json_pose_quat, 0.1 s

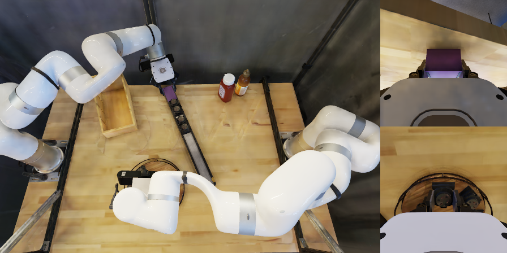R -231 83 86, 0 1 -100, 5 100 1, 32. L 325 28 27, -63 -22 -74, 34 -94 0, 54. Camera -285 -63 890, 43 -1 -90, -4 -100 -1
{"right": {"position": [-0.231, 0.083, 0.086], "rotation": [0.002, 0.026, 1.000, 0.004], "gripper": 0.032}, "left": {"position": [0.325, 0.028, 0.027], "rotation": [0.061, 0.920, 0.160, -0.353], "gripper": 0.054}}

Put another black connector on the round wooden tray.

{"right": {"position": [-0.230, 0.083, 0.066], "rotation": [0.002, 0.026, 1.000, 0.002], "gripper": 0.000}, "left": {"rotation": [0.060, 0.920, 0.159, -0.353], "gripper": 0.012}}
